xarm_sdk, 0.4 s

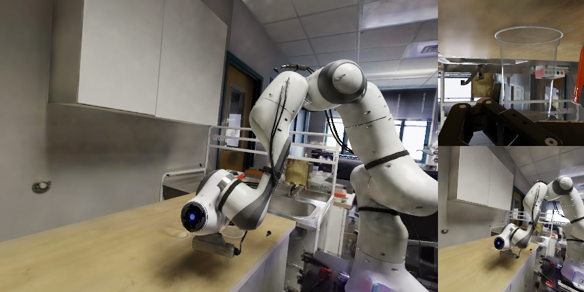R 468 60 77, 23 -91 -34, 97 24 0, 88. Camera 85 759 389, 54 -84 -5, -83 -55 9
arm.set_servo_cartesian([468.3, 60.0, 77.2, 179.3, 70.3, 103.4])
arm.set_gripper_position(849)

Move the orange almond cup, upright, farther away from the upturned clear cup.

arm.set_servo_cartesian([530.3, 102.1, 74.2, 180.1, 68.2, 100.5])
arm.set_gripper_position(850)
